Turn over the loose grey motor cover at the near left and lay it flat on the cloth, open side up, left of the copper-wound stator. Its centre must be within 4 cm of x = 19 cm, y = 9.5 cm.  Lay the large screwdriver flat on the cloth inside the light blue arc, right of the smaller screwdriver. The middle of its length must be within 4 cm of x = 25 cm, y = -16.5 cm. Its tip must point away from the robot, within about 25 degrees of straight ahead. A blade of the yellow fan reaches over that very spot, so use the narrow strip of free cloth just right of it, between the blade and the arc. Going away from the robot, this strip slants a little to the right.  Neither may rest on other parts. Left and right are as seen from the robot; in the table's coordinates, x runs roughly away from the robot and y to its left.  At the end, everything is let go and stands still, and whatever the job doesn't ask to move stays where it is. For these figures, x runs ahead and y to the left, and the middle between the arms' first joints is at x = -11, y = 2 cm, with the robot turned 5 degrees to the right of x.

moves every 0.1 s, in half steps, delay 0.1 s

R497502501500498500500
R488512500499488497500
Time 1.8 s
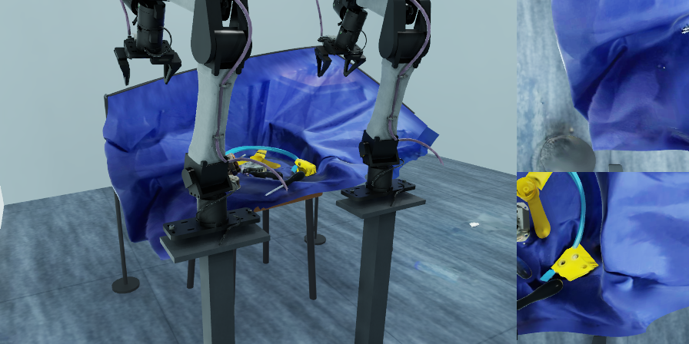C518 R555530581478588541589502545090 L430529520476587543589502545090

R472524501497474494500
R454542500495458488500
R436556496494442485500
R422568491495430484500
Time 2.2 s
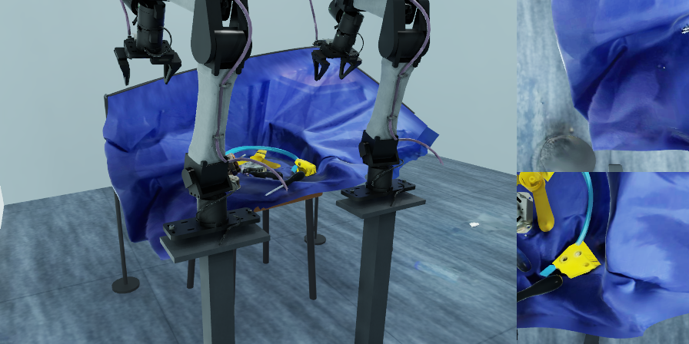C518 R550535581476590536581499558090 L430529520476587543589502545090

R415576485496418482500
R406582475498408483500
R402590466497398485500
R401594452497392485500
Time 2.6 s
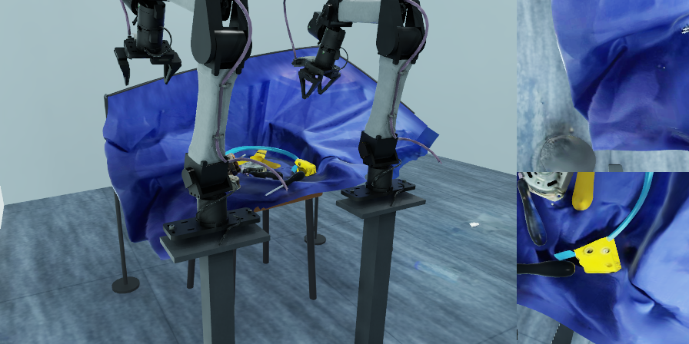C518 R536549578473594521549495587090 L430529520476587543589502545090

R403596439498388487500
R410598427499386490500
R419596419498386492500
R429594413497388494500
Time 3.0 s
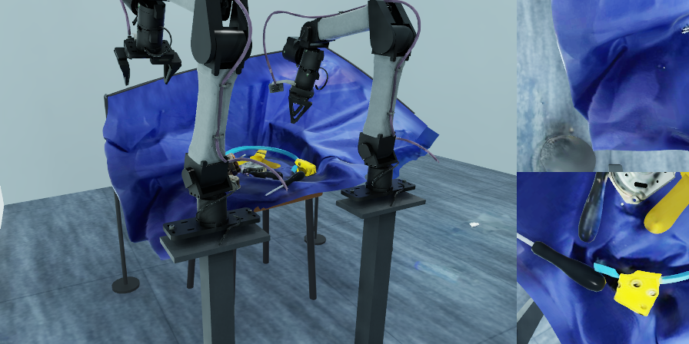C518 R522565568475597503494495600090 L430529520476587543589502545090

R440590410496392495500
R455584409495400497500
R467574411492408498500
R477564418491418500500
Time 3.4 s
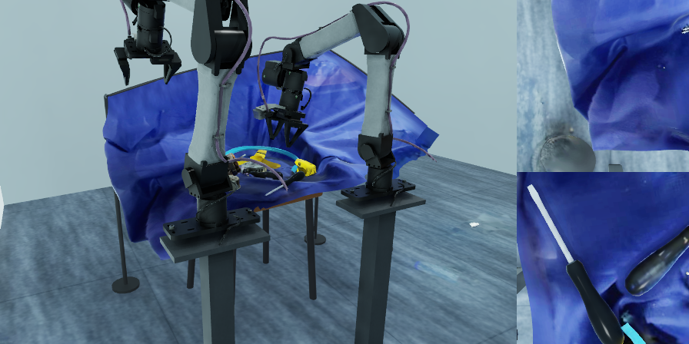C518 R513579555480597490446497584090 L430529520476587543589502545090

R486554426491430500500
R494542437491446500500
R498528453491462500500
R501516469491476500500
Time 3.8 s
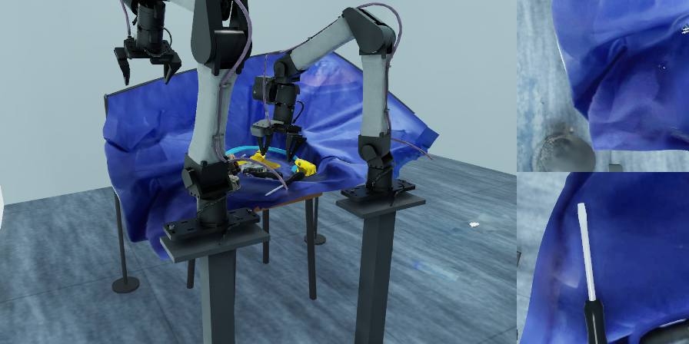C518 R510585547483597484423497564090 L430529520476587543589502545090

R505510478492486498500
R510508478490492497500
R511508476490494494500
R513508477490496494500
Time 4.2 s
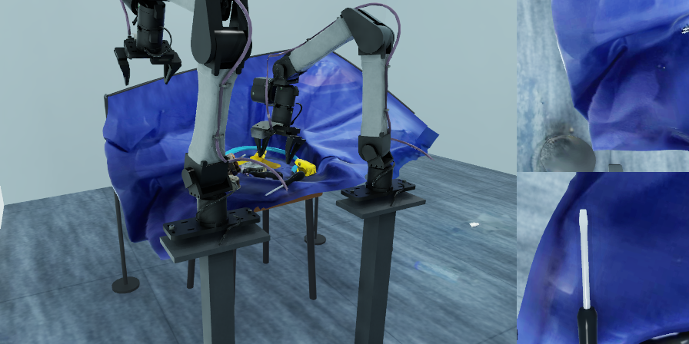C518 R509586547482597484421496561090 L430529520476587543589502545090

R513508477490496494500
R512508479490498494500
R511506483492498493500
R509502489496500495500
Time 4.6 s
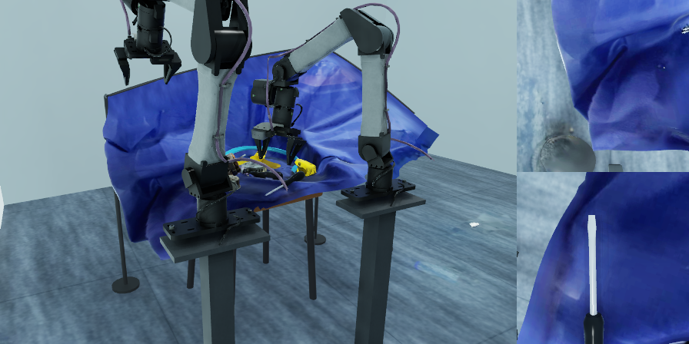C518 R509587545484597481420499560090 L430529520476587543589502545090

R506500494
R504500497
hold
hold
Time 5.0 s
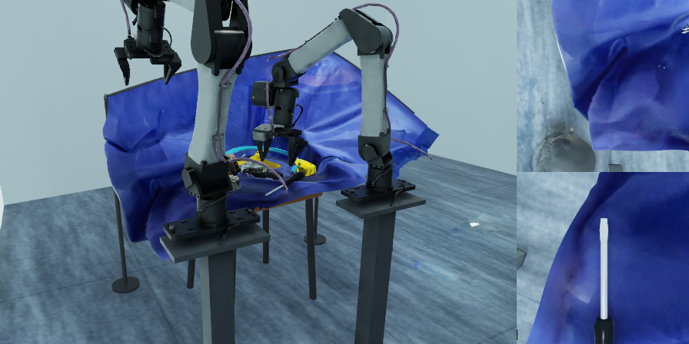C518 R510587544486597480420501560090 L430529520476587543589502545090

hold
hold
R504524505500502500460
R509548509500502500460
R508546511501502503465
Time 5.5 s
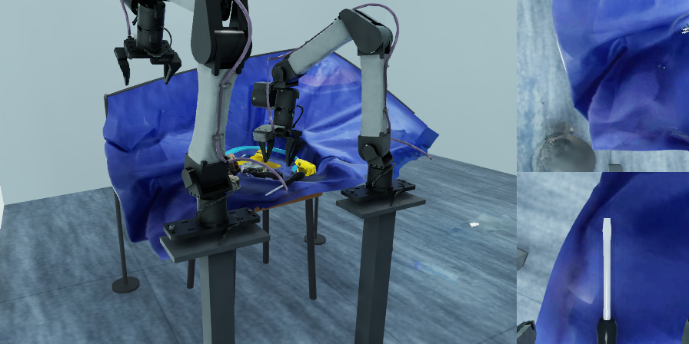C518 R512590543487597479420502560051 L430529520476587543589502545090

R500548516503502504485
R493544521505502507492
R491546520505502507500
R492536518503502506500
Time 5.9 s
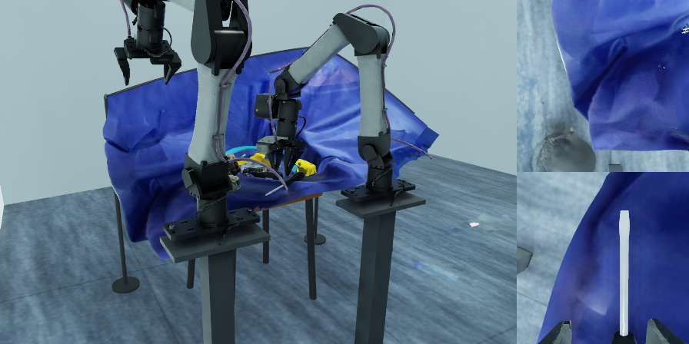C518 R514597543488597478420504561036 L430529520476587543589502545090

R489528519505500507500
R488524518505500507500
R490526515503500506500
R492526514
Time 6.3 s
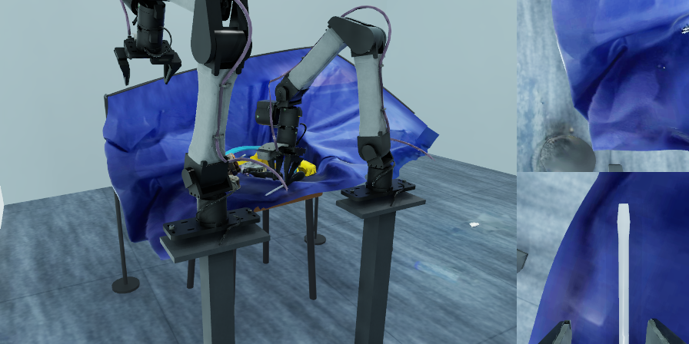C518 R514601543487597479421503561036 L430529520476587543589502545090

R492522514
R490520513
R491522511
R492518510
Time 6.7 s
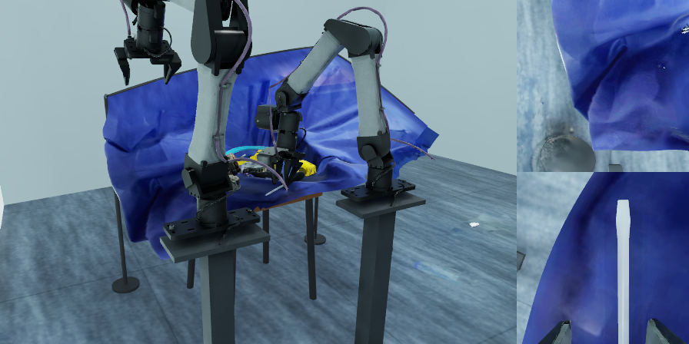C518 R513604544486597479421502561036 L430529520476587543589502545090

R494512510
R492506510
R492504510
R495504509
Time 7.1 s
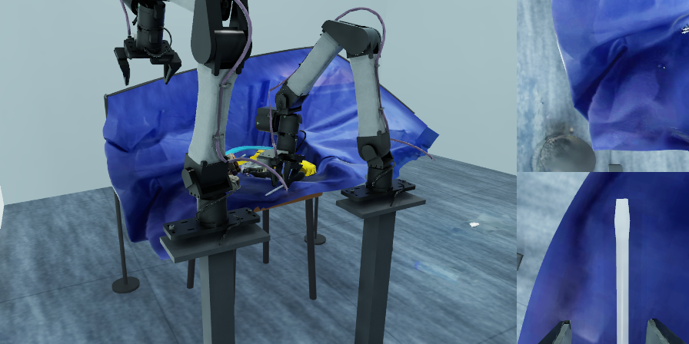C518 R513605544486597479421502561036 L430529520476587543589502545090

R495504509
R496504507
R497504505
R498502503
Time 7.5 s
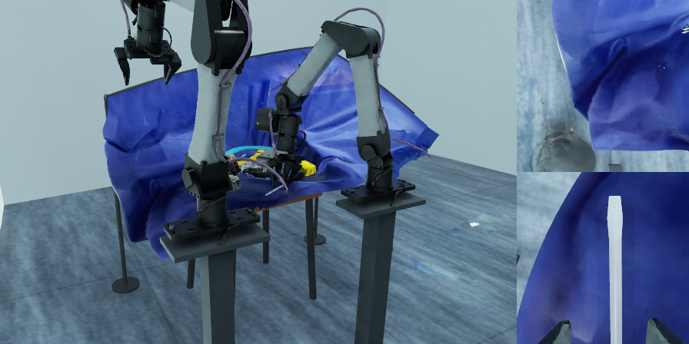C518 R513606545485597480421501561036 L430529520476587543589502545090

hold
hold
hold
hold
R500500500500500500464
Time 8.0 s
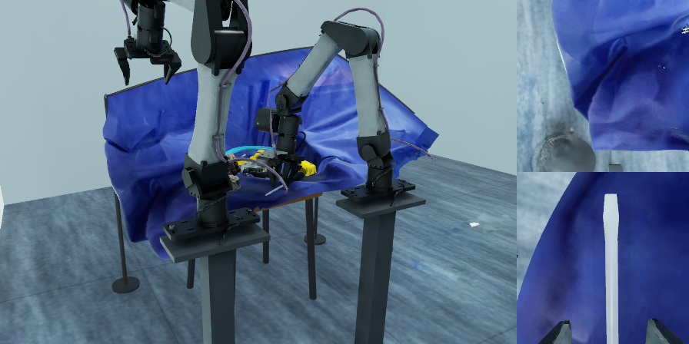C518 R513606545485597480421500561036 L430529520476587543589502545090

R500500500500500500464
R500500500500500500485
R501500498501500498495
R501500498500500500495
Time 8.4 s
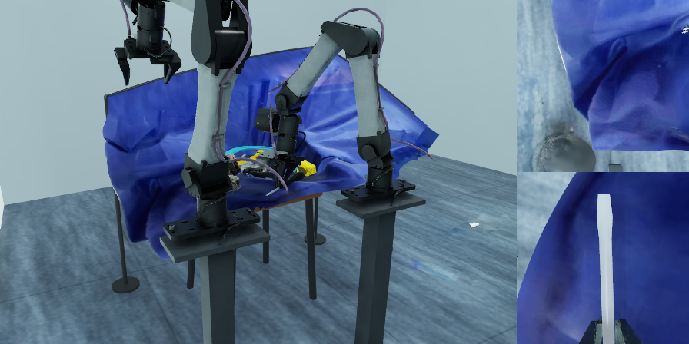C518 R513606545485597480421500561006 L430529520476587543589502545090

R501500498500500500495
R503470502500508500495
R505440503500516500495
R507412504500522500495
R501414507502520501495
R505410512502526501495
R517412510499534497495
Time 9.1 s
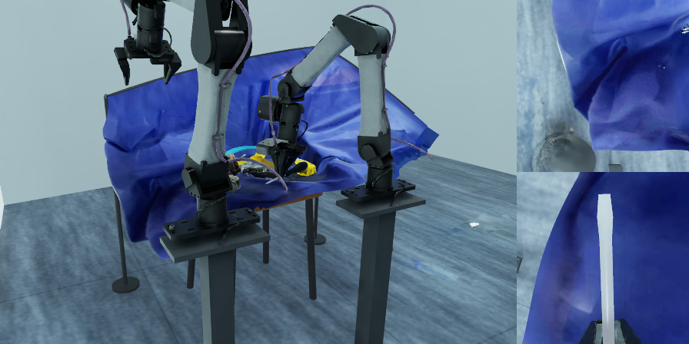C518 R513595546482597482426499567006 L430529520476587543589502545090

R524412511499538497495
R522408519501546498495
R520412525501550498495
R518434533500556496495
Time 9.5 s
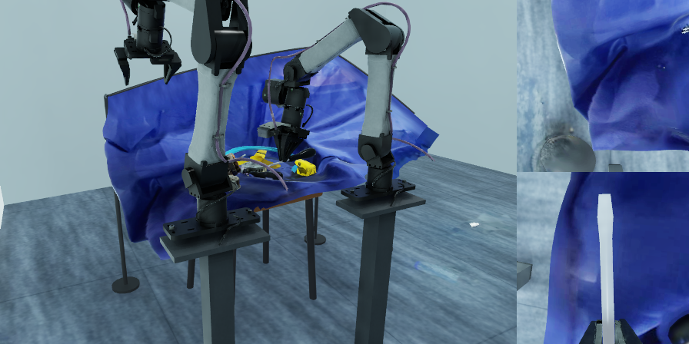C518 R516584548479596484440500580006 L430529520476587543589502545090

R516454541501560494495
R513470546502560492495
R509476553504562493495
R505478557506562494495 L513516505
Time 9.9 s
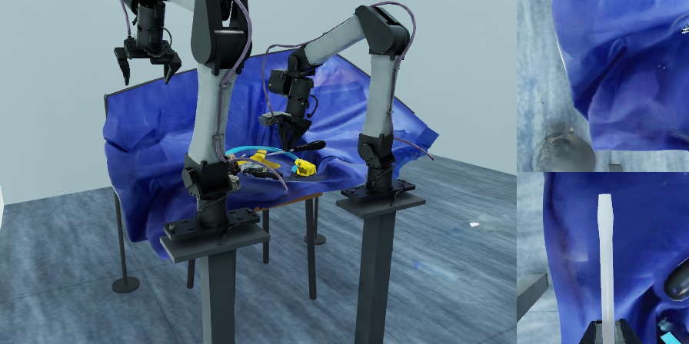C518 R519580554478597488465503594006 L430529520476587543589502545090

R503480561506562494495 L526530510500502500500
R504484562506562494495 L538542514
R504482564507562495495 L539534512505502503500
R503482565509562496495 L535528515509498505500
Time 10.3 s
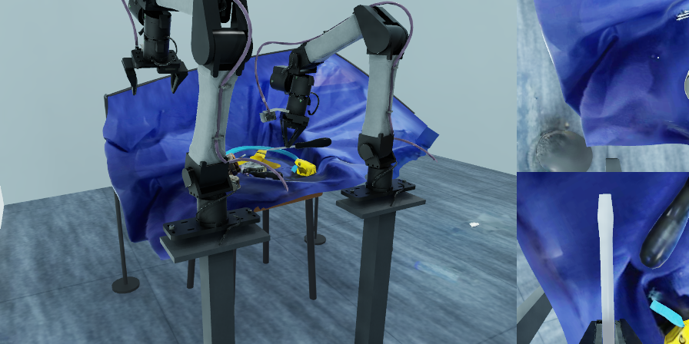C518 R520579560480598494493505600006 L436537522479589541591502542090

R500480566509562496495 L532528516509498505500
R499480568511562497495 L531530517507498504500
R500480571511564497495 L531532519507496504500
R501482569509564496495 L531532519507496504500
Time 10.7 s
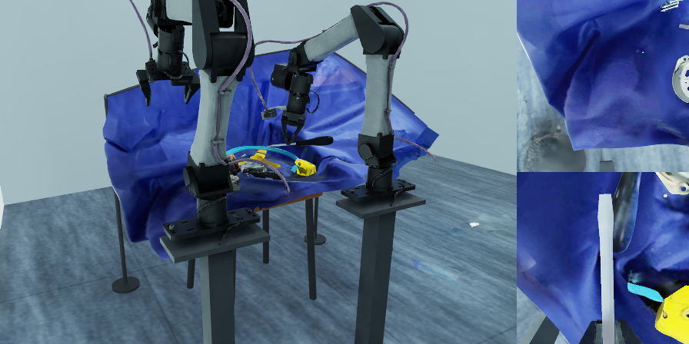C518 R522579567482598499521505598006 L443544524480589542592502539090

R498484570507564495495 L531532517509496505500
R494490568506562494495 L530532516510496503500
R494492565504562493495 L529532518510496503500
R496496562500562491495 L531530519510496503500
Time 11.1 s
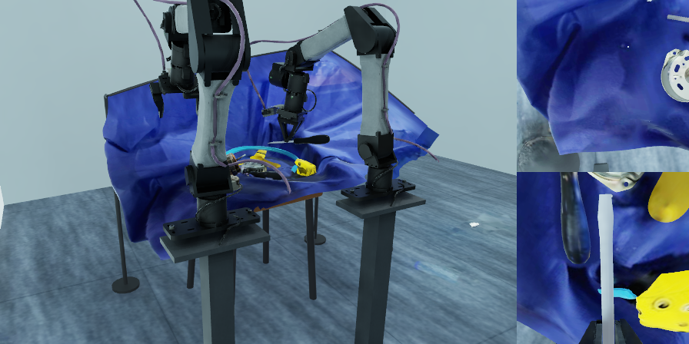C518 R521579576485599503548504588006 L450552526481588543593502537090

R497496558500564491495 L530530521510496503500
R498496556499564490495 L530530521510496503500
R499498555499562490495 L530530521510494503500
R499496555499562490495 L530532521507496504500
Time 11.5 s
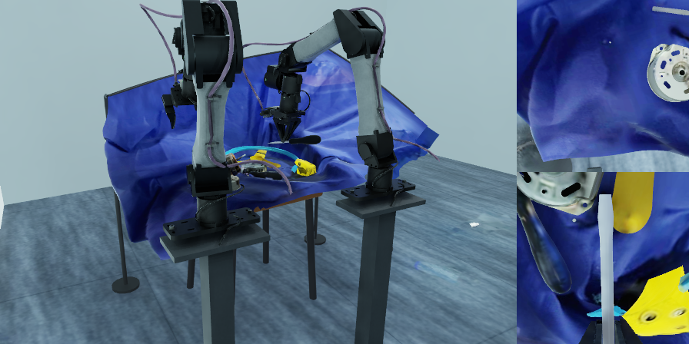C518 R519581583490599502571505571006 L456559529482588544594502535090

R502498554497562489495 L530532521508496502500
R504494539500546491495 L515518515508494502500
R506494535500544491495 L515520515508494502500
R506492531500540491495 L515518515505494503500
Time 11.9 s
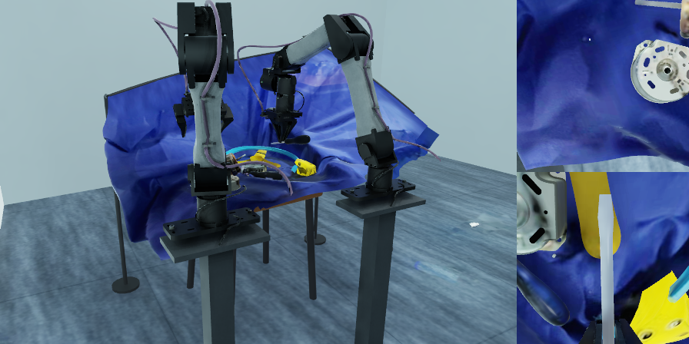C518 R519583588494600500585505552006 L461564531482587546594501535090

R503492536500540491495 L518524512505496503500
R504492530501530494495 L509516509503496502500
R508492523501526494495 L504514509503494502500
R507492520501524494495 L504510509503496502500
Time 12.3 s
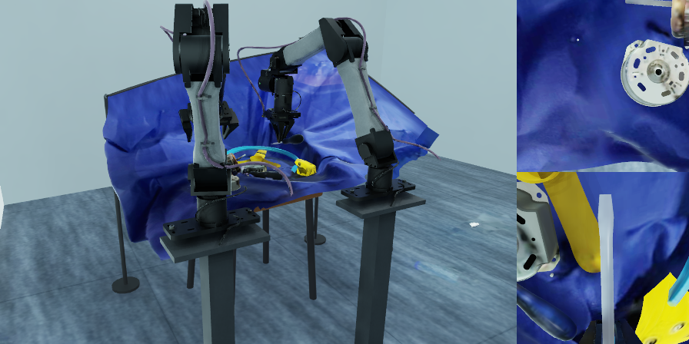C518 R518583591496600499592504539006 L464567533482586547594501534090

R504490523502524492495 L508514507
R503492524504522493495 L507516504
R504492523504522493495 L506514506
R506492522504520493495 L508514507
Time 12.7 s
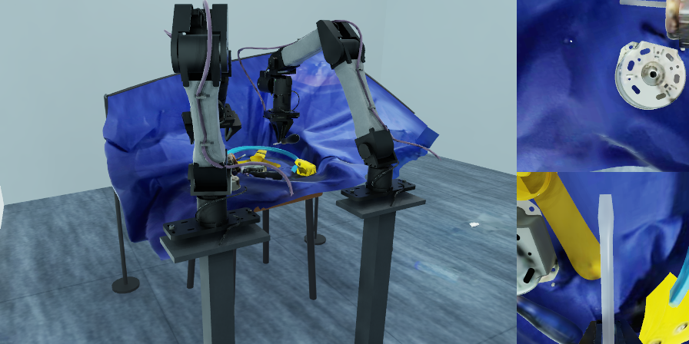C518 R518584593497600497595503530006 L466569533482586548594501534090

R507492520504518493495 L504512505
R506490517503514495495 L501508503
R508488514503510495495 L496504500
R507488513505506496495 L496502500
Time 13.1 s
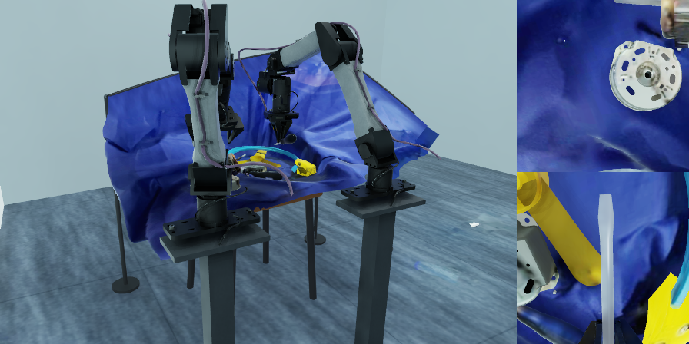C518 R518584594498600496597503524006 L467570534482586548594500534090

R508488511505504496495 L497504498
R506490510505504496495 L497504498
R504490509505504496495 L497504498
R504494509
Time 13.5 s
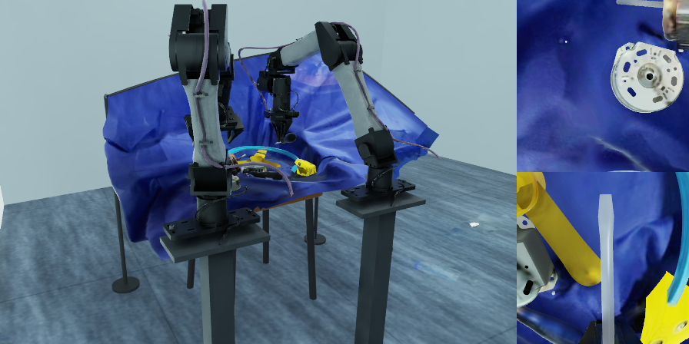C518 R518583595499600498597502523006 L467571534481586548594501535090

R503498504
hold
hold
hold
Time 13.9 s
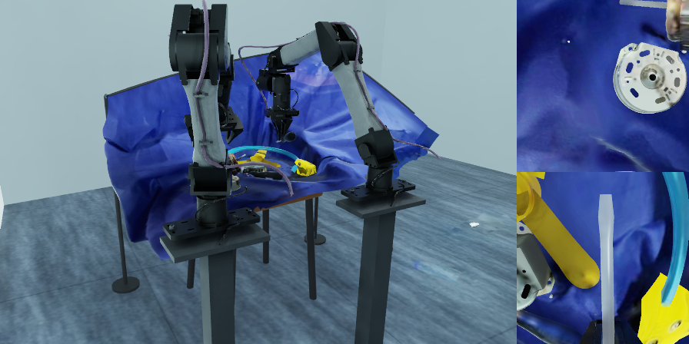C518 R518583596500600499598500522006 L467571534481586548593501536090

hold
R499518506 L507512504
R498536512 L513524510500504500500
R497552519 L517534514
R497562521 L517534519503504499500
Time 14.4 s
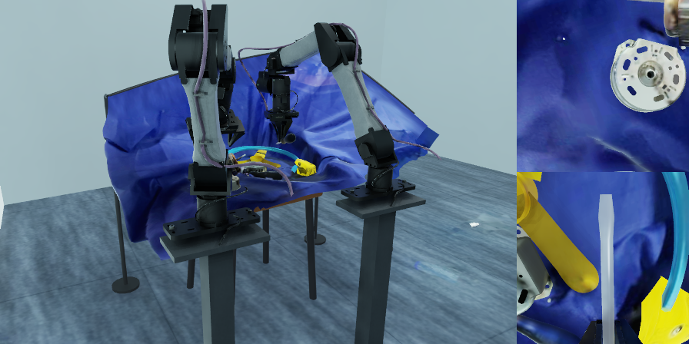C518 R518586597501600498598500521006 L468575534481587546594502534090

R497564521 L517530523504504500500
R497562521503496502495 L518528526507504499500
R496554523507496504495 L517528528507504499500
R495544525511494504495 L518528526507504499500
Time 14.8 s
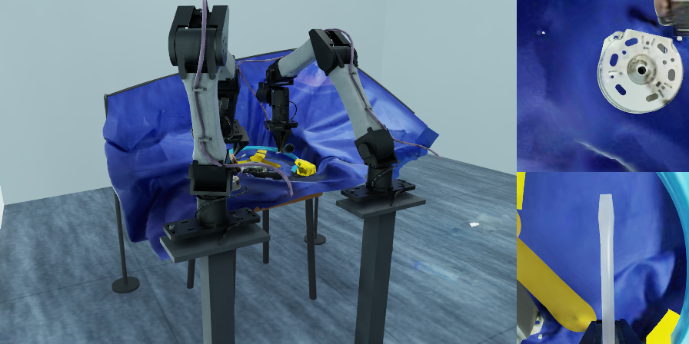C518 R518595599501600498598499520006 L471581537483587547595502531090

R494538527515494506495 L517528528507502499500
R492534530518494505495 L517528528507502499500
R495526522513496505495 L511516522507502499500
R494522519516496504495 L510514519507502499500
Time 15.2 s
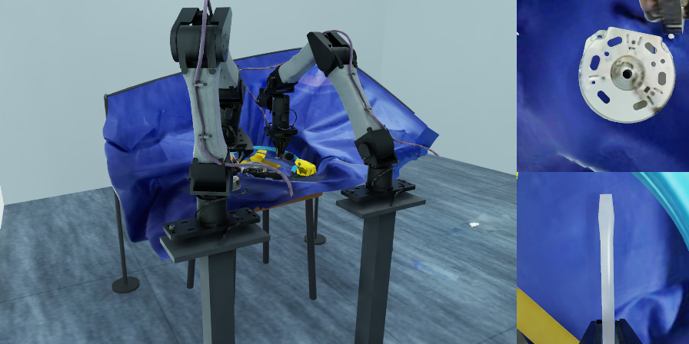C518 R518600602499600504598500521006 L474587539484586547596502529090

R496522516518496505495 L510512519507502499500
R496522511520494504495 L511516517
R493508512518494505495 L508512514
R491496516521494507495 L507508513
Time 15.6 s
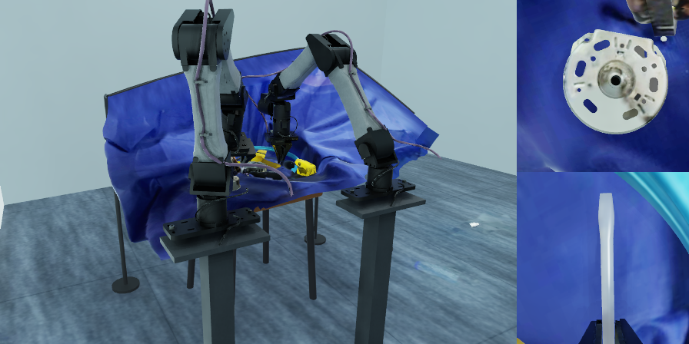C518 R519604603499600508598499521006 L476590541484586549596502528090

R492496514521496507495 L505506512
R492496510523494508495 L506510510
R492496510524494506495 L507514508502502501500
R491496509524494506495 L507514508
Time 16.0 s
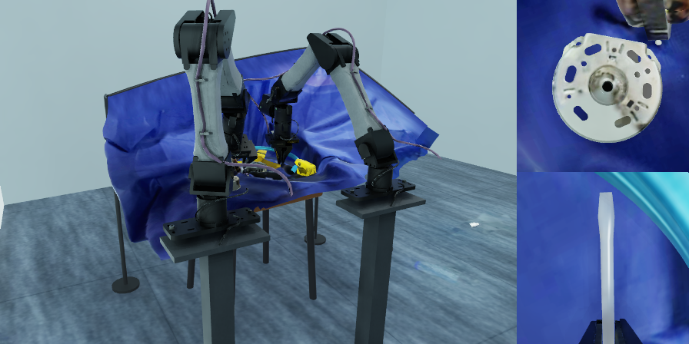C518 R519606604497599515598500521006 L477591542485585550596501528090

R492494510519496503495 L505508507
R493494508514496503495 L501502507
R494496506511496501495 L499498506
R494496506511496501495
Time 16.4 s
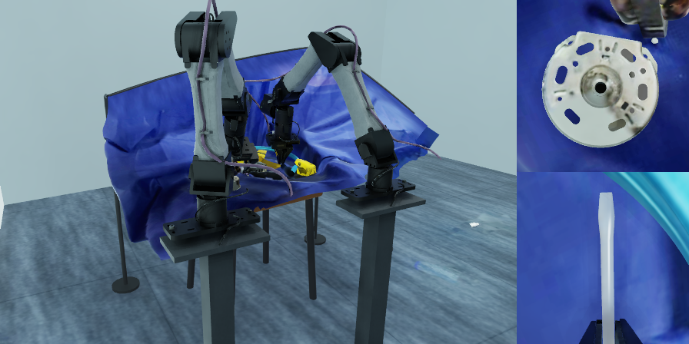C518 R519606604496598518598500521006 L478592543485585550596501527090

R494496506511496501495
R493496508509496500495
R493496508506496501495
R494496506
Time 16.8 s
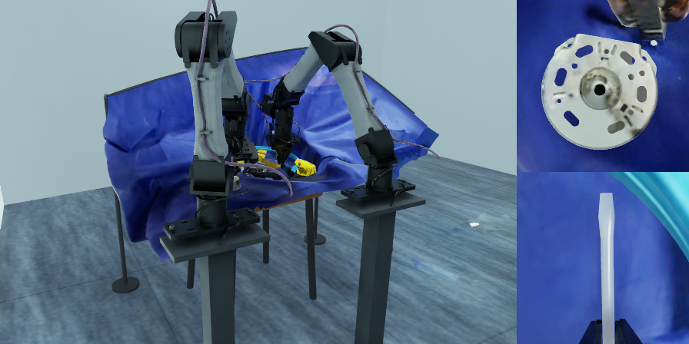C518 R519606604496598521597499523006 L478592543485585550596501527090

R496496507
R496496507
R497496505
R498496503
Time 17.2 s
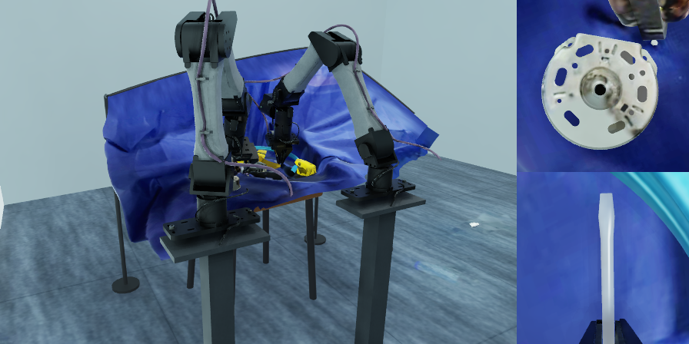C518 R518606605495597523597499524006 L478592543485585550596501527090

hold
hold
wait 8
R501498498497500501517 L499506506
R499498497497500501517 L496516511
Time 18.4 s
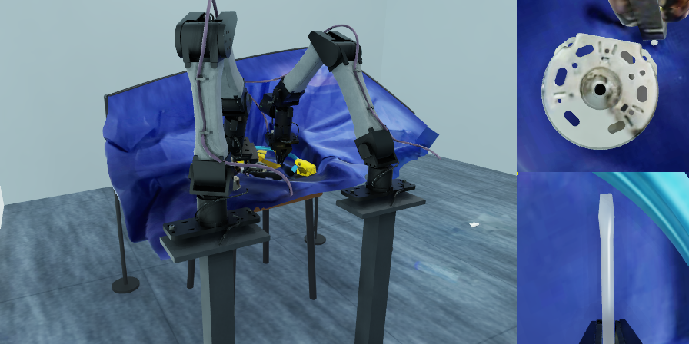C518 R518606605495597523597499524008 L478593543485585550596501527090

R499498497500500500513 L495522518
R497496501 L496524520
R497466501 L494518519
R498436499 L497514519
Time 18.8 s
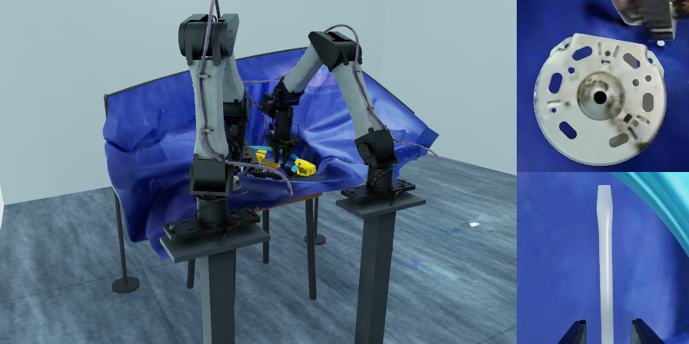C518 R518605604495598522597499524021 L477597545484586549596503527090

R498410499503498502500 L497512517
R498426499 L499508513
R506436481505490503518 L500510512
R515448460508482502518 L500512512
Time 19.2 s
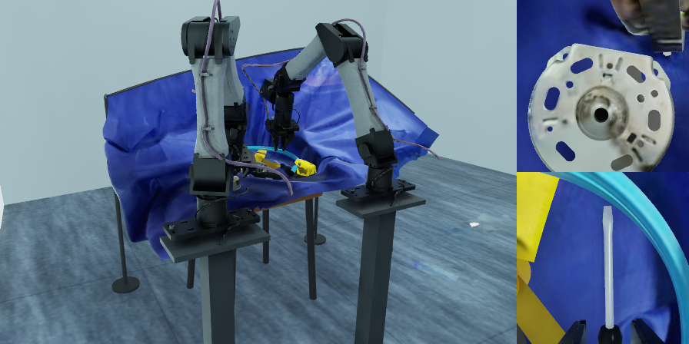C518 R518592605492596526597501524030 L476599547484585550596503527090

R518448451509478500510 L499514513
R517442445514472503500 L499516513
R510446449518468505500 L498514515
R509460448516468504500 L500512516
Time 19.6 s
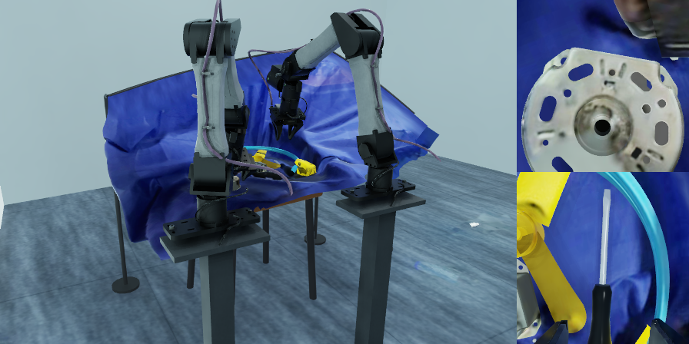C518 R522581597487594532594502534039 L476602548483585550596503527090

R500480470512476502500 L502506513
R496486479512478502500 L504504514
R495492481510480503500 L504502514
R498490478508482502500 L503506511
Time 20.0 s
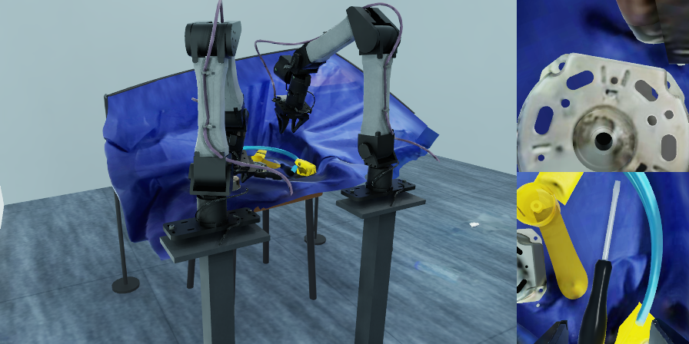C518 R524576592482592536590501543039 L475603549483585550596503527090

R495486484510484503500 L503504511
R493490487510486503500 L504502509
R494498485506486501500 L502502508
R494498485506486501500 L502502508
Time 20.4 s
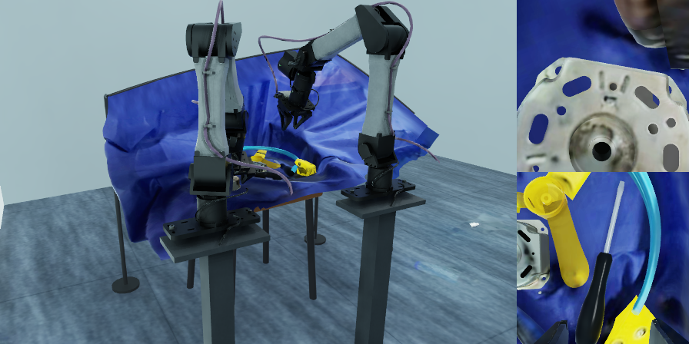C518 R524572590479590538588500548039 L475604550483585550596503527090

R493496487506488501500 L502502508
R493496487505488503500 L502504508
R493500492503490502500 L502502508
R493506496502492501500 L503500506
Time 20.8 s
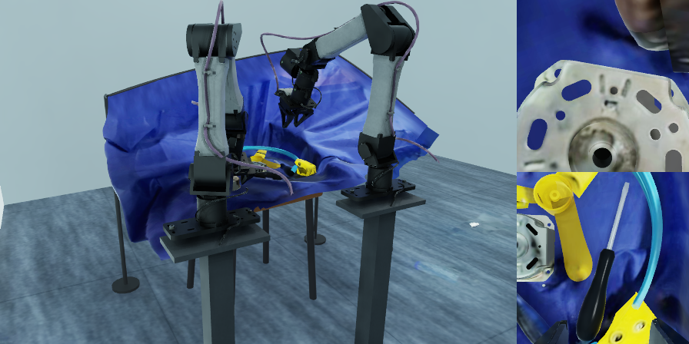C518 R524570588476589540586500551039 L475605550483585550596503527090

R492512498 L503498506
R494512499 L503498506
R494512499 L504498505
R494512499
